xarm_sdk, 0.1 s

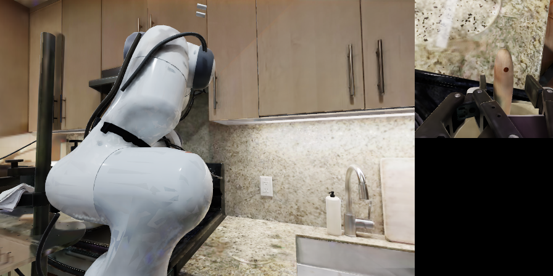R 379 429 206, 32 -38 -87, -73 -68 3, 50. Camera -81 -308 460, 60 80 3, 80 -60 -2
arm.set_servo_cartesian([379.3, 429.4, 205.9, 178.1, -29.4, -46.4])
arm.set_gripper_position(480)

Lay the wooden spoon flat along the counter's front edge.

arm.set_servo_cartesian([383.3, 427.9, 205.2, 179.9, -30.3, -46.6])
arm.set_gripper_position(92)
